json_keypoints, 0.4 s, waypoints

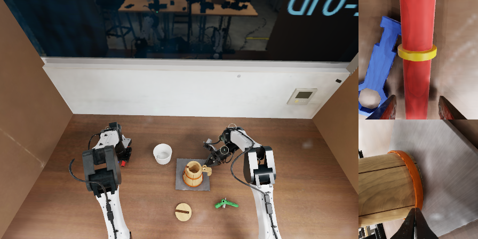R 391 -61 42, -38 75 -55, 33 -44 -83, 0. L 424 374 16, 4 0 -100, -5 -100 0, 37. Camera -45 70 889, 66 1 -75, 3 -100 1
{"right": {"points": [437.2, -150.4, 107.4, 388.1, -56.5, 50.1, 394.7, -65.4, 33.4]}, "left": {"points": [419.4, 374.2, 135.8, 422.7, 345.6, 15.9, 425.5, 402.6, 15.9]}}

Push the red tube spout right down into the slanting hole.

{"right": {"points": [437.2, -150.4, 107.3, 388.0, -56.5, 50.0, 394.6, -65.4, 33.4]}, "left": {"points": [419.0, 374.3, 135.2, 423.1, 364.0, 15.3, 424.1, 383.9, 15.3]}}
